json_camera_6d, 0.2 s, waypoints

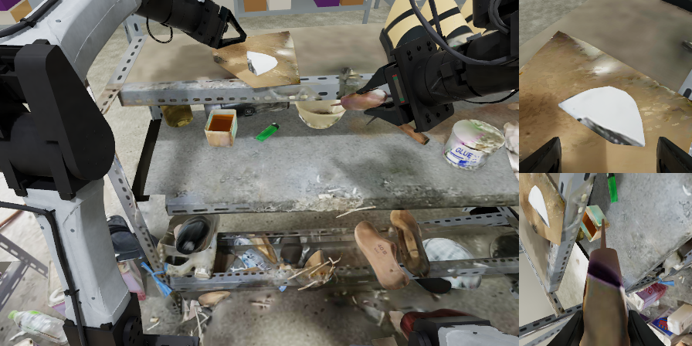R 159 -106 426, -44 -1 90, 39 90 20, 28. L -57 -279 583, 68 -5 73, 63 56 -54, 60. Camera 558, -3 -68 -74
{"right": {"position": [0.159, -0.106, 0.426], "rotation": [0.808, -0.438, 0.394, 0.391, 0.899, 0.198], "gripper": 0.028}, "left": {"position": [-0.057, -0.279, 0.583], "rotation": [0.380, -0.827, -0.414, 0.625, 0.560, -0.544], "gripper": 0.060}}

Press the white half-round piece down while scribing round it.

{"right": {"position": [0.200, -0.080, 0.441], "rotation": [0.739, -0.593, 0.319, 0.536, 0.805, 0.254], "gripper": 0.000}, "left": {"position": [-0.063, -0.281, 0.575], "rotation": [0.387, -0.818, -0.426, 0.630, 0.571, -0.526], "gripper": 0.060}}
